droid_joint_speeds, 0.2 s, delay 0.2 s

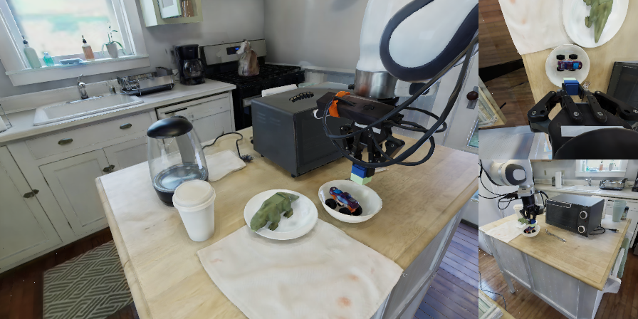R joints -17 9 13 -134 -5 142 101, 513 -33 109, -1 0 -100, 99 -17 -1, 33. Camera 297 468 413, 71 -52 -47, -62 -78 -8

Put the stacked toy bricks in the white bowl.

[0.03, 0.25, -0.04, 0.03, -0.12, 0.21, 0.10, 1.00]
